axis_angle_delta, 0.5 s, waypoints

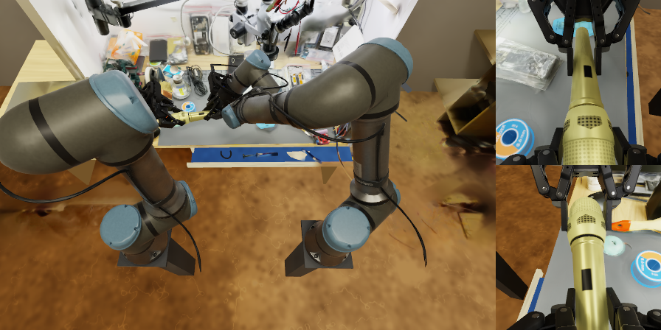R 475 126 98, -14 67 -73, 98 21 0, 32. L 453 224 101, 15 -70 -70, -98 -21 0, 50. Camera -188 -31 949, 46 -1 -89, 1 -100 1

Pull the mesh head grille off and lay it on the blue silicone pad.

right position: 0.4 -1.5 0.0; rotation: 0.13 -0.92 -0.38 0.2; gripper: 0.0
left position: -0.4 2.2 0.1; rotation: 0.97 0.23 -0.04 0.5; gripper: 1.1
